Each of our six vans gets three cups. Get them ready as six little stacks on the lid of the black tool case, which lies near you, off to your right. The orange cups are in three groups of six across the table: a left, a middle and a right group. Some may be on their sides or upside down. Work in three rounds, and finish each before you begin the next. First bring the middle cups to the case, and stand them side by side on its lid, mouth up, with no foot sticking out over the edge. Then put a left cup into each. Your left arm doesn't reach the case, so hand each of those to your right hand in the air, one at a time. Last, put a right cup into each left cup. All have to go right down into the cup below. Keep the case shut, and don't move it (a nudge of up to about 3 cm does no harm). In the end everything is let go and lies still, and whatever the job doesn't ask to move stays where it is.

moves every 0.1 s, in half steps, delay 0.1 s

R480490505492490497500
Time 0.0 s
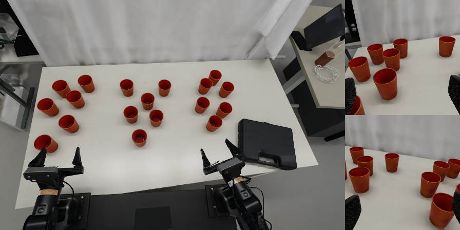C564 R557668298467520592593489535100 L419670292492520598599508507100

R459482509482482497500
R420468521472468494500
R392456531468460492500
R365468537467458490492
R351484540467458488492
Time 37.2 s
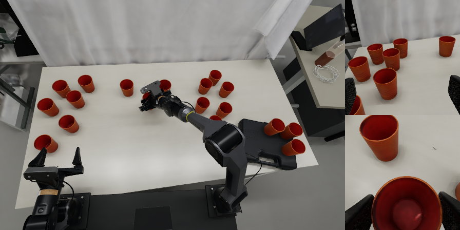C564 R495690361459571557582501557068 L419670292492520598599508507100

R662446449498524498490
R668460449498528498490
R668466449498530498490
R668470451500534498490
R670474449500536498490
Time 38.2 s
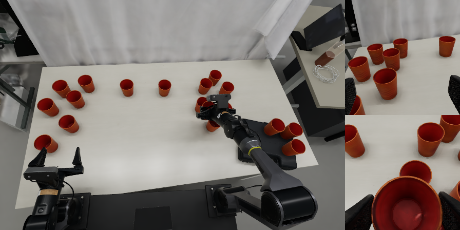C564 R565674342493571570600502508068 L419670292492520598599508507100

R667484437496556500490
R667486433496560500490
R665488429496560500490
R663492425496562500490
R663496423496562500490
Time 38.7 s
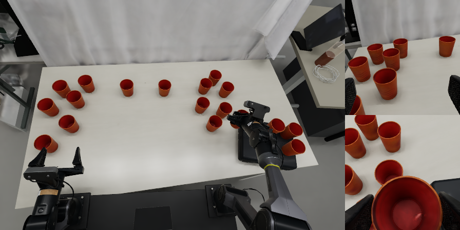C564 R601670330523571567594502465068 L419670292492520598599508507100

R661498423496562500490
R661498423498560500490
R655508428498556500490
R647518432498552500490
R601538455500534498490
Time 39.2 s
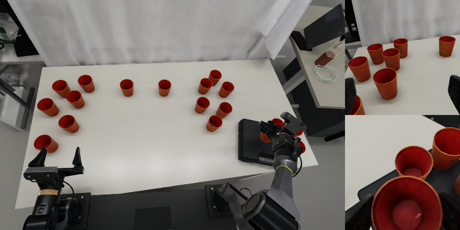C564 R634672314548573549570502429068 L419670292492520598599508507100

R560554476500520498490
R527542490500508498490
R510524495
R504508494
R502504496
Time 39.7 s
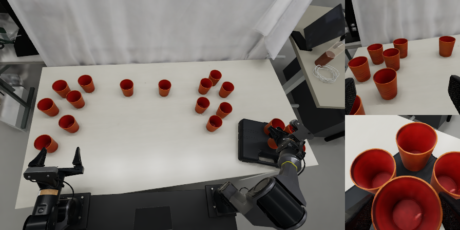C564 R641678312553572546564502423068 L419670292492520598599508507100

R502504496
R500504494
R500504496
R500504496
hold
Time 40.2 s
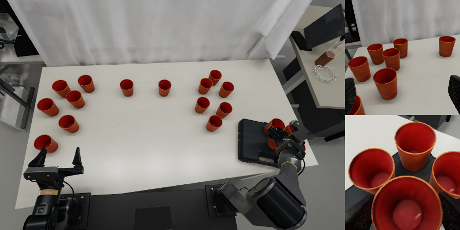C564 R641679311553572545564501423068 L419670292492520598599508507100

hold
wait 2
R500514502
R500530502
R500536502498500502490
R500536502
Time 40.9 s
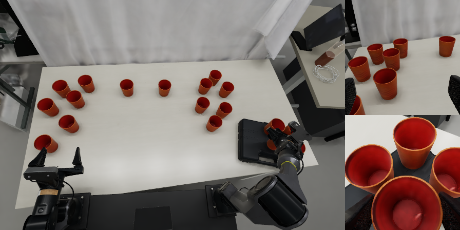C564 R641683311553572545564501423068 L419670292492520598599508507100

R500526502
R498520502
R500512502
R500504502
R498504500500498500514
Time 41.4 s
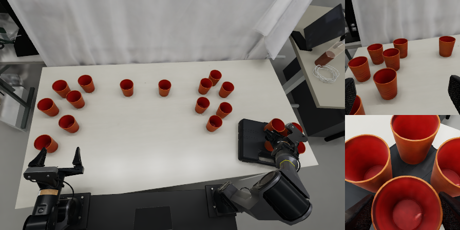C564 R642686311553572545564501423068 L419670292492520598599508507100

R496504500500498502510
R496504500500500502507
R498504500
hold
hold
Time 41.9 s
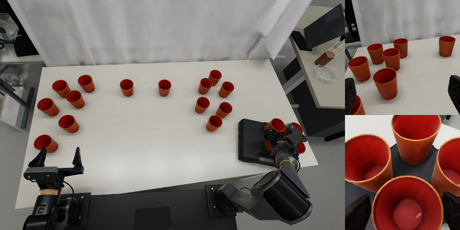C564 R641687311553572545564501423077 L419670292492520598599508507100

R498468498
R498436498
R462408522500486498500
R427394543500472498500
R385430567500456500500
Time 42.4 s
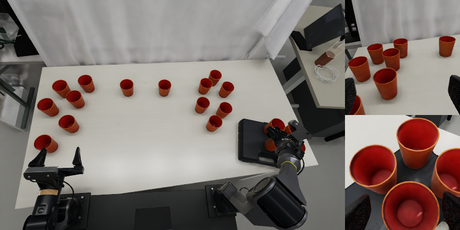C564 R637675314550572548568501427077 L419670292492520598599508507100

R363466577500448500500
R350496580500444500500
R346508580500442500500
R347514576500442500505
R349512576502444500505
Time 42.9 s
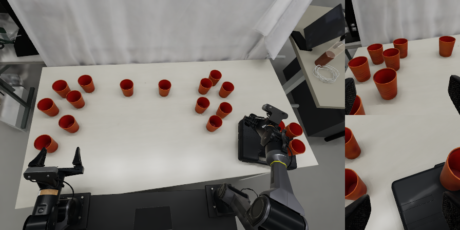C564 R606673331527573563592501460079 L419670292492520598599508507100

R346514578504446498506
R344514578504446500500
R345508576504450500506
R346502578504450498505
R343500578506454500500
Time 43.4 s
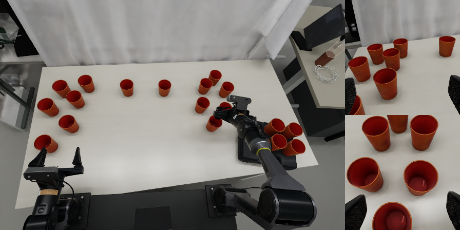C564 R574678346501574568600501497088 L419670292492520598599508507100

R343500576506456500500
R343498574506458500500
R341496574506462500500
R341498574506466500500
R341500572506468502500
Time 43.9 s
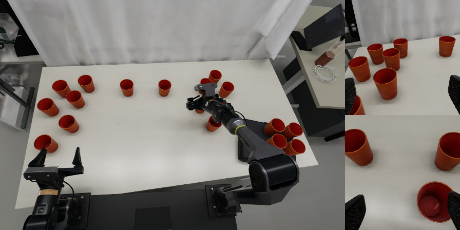C564 R541681361481573566596501527089 L419670292492520598599508507100

R353508574504472500500
R363516575504476500500
R400526563500486500500
R432534552500492500500
R468522530
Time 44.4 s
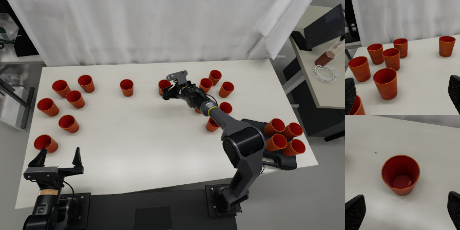C564 R516687375471572564591501541089 L419670292492520598599508507100

R485506515
R492490505
R492484503
R492486503
R492486503
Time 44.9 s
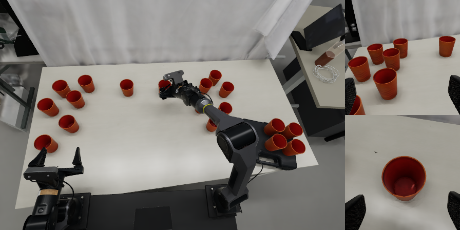C564 R515689377471572563591501541089 L419670292492520598599508507100

R494488502
R496492500
R498496500
hold
hold
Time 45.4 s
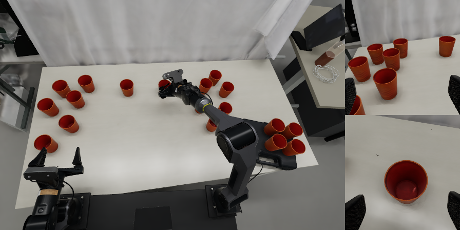C564 R514688377471572563591501541089 L419670292492520598599508507100

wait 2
R493516516
R486532533
R481550543
R481560545
R483554541
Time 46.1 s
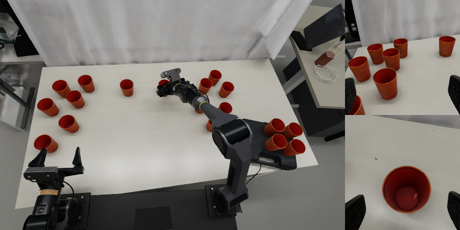C564 R512694383471572563591501541089 L419670292492520598599508507100

R486544537
R488532531
R490524525
R495516516
R497510510
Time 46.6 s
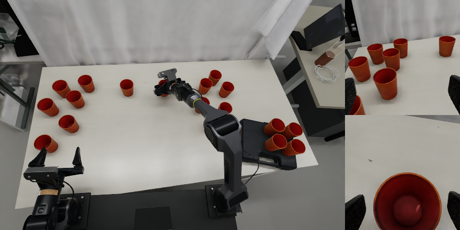C564 R509701388471572563591501541089 L419670292492520598599508507100

R500504506
R500504506
R500504506502500502460
R500504506502500502460
R502504504502500500460
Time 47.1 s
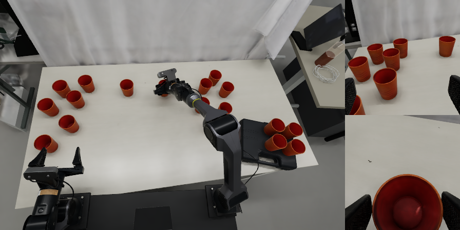C564 R509701388471572563591501542068 L419670292492520598599508507100

R502504502500500500460
R502504500500500500460
R502504500500500500460
R505474490
R509444481
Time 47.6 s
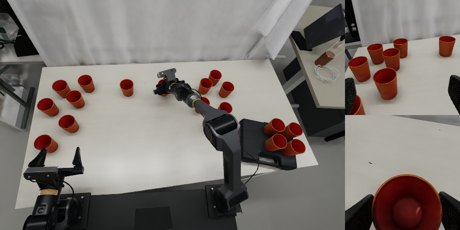C564 R509701389470571564591501542068 L419670292492520598599508507100

R535410458498504500490
R558384442500506500490
R593396426500512500490
R620420420498516500490
R636446415496522500490
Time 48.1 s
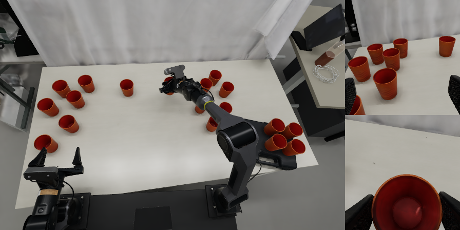C564 R521682378473571565593501537068 L419670292492520598599508507100

R640458411496524500490
R640464411498526500490
R640466411500528500490
R640470411500530500490
R642474411500532500490
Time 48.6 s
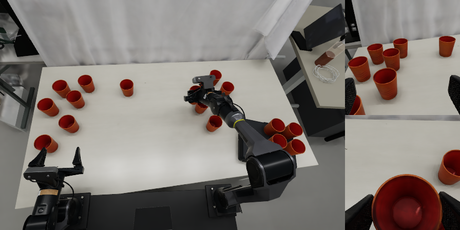C564 R550673360485571569598502519068 L419670292492520598599508507100

R642478411498536498490
R642484407496538500490
R641488405496542500490
R639492401496546500490
R637496399496550500490
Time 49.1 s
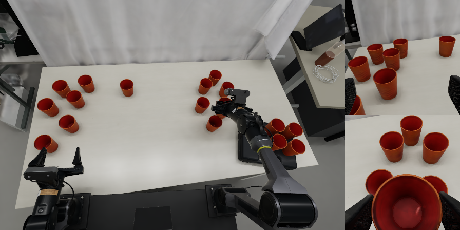C564 R581669343506571570600502490068 L419670292492520598599508507100

R637498397496552500490
R637504395496556500490
R633510393496556500490
R623526398496554500490
R613540403496552500490
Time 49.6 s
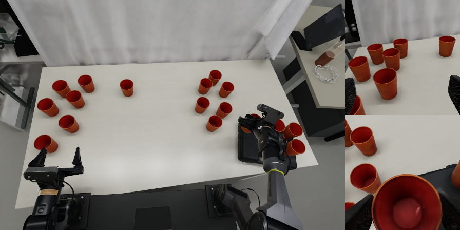C564 R610669322533571562588502452068 L419670292492520598599508507100

R570554435498534500490
R538560464502518498490
R515542487502506498490
R506524496
R502508498
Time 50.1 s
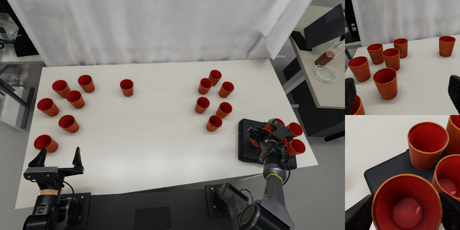C564 R619678314542571556579501439068 L419670292492520598599508507100

R500504498
R500506496
R498506496
R498504496
R500502498
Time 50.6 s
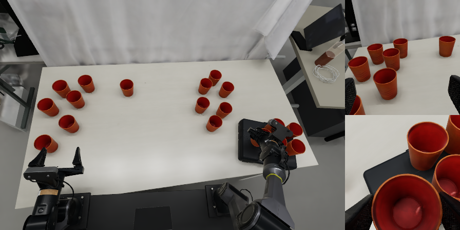C564 R619679314542571556579501439068 L419670292492520598599508507100

hold
hold
R498516498
R496530498
R496538498
R498534500
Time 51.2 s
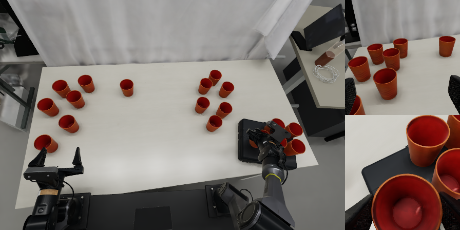C564 R619683313542572555579502438068 L419670292492520598599508507100

R500526502
R502520504
R502512504
R500504502
R498504500500498498514
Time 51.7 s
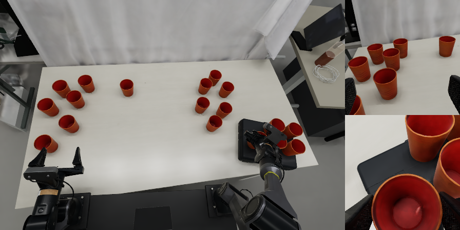C564 R619686313542571556579502438068 L419670292492520598599508507100

R498504500498498500510
R498504500498498500507
hold
hold
hold
R498466500
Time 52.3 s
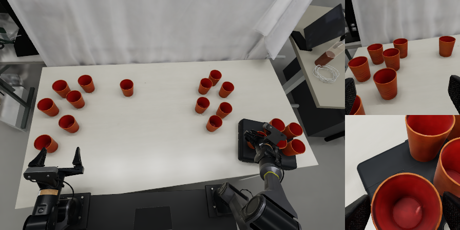C564 R619687313542571556579502438077 L419670292492520598599508507100

R498432500500500498500
R461406519502484498500
R421398539502468498500
R378438556502450500500
R355478567502440500500
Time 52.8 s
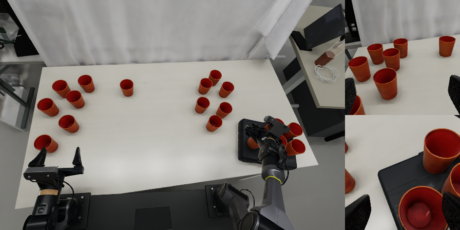C564 R609672319534570562588501452077 L419670292492520598599508507100

R343506570504436500500
R339514571506436500500
R339518569506438500500
R337518569506442502500
R335514567506446502507
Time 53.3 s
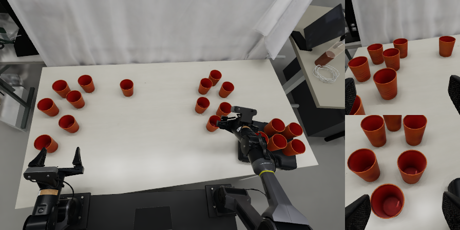C564 R575676333502570571600500497077 L419670292492520598599508507100

R335508567508448503507
R335502567510452503507
R333500565510456503500
R331498563508460505505
R332498561508464505500
